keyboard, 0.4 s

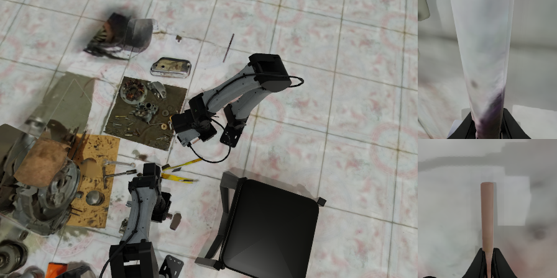R -21 1058 345, 3 100 -4, -58 5 81, 7. L -164 1047 36, 11 95 -30, 25 26 93, 20. Camera 1076, 0 96 29, 100 0 0

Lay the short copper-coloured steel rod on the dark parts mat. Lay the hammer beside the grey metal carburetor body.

R> a1 f10 s1 x7 L> a1 f6 w6 i1 z29
